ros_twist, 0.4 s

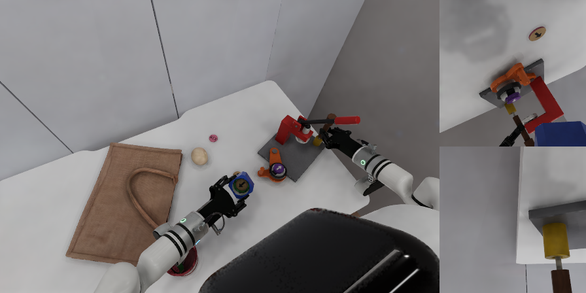R 351 -452 98, 93 -1 -36, 1 100 -1, 17. L 286 -78 175, 32 -89 -33, 90 16 41, 51. Camera 103 65 776, 45 -23 -86, -46 -89 0

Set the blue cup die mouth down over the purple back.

right_twist: {linear: {x: 0.000, y: -0.001, z: -0.005}, angular: {x: -0.01, y: 0.01, z: 0.00}}
right_gripper: {position: 0.000}
left_twist: {linear: {x: 0.000, y: 0.000, z: 0.000}, angular: {x: 0.00, y: 0.00, z: 0.00}}
left_gripper: {position: 0.041}
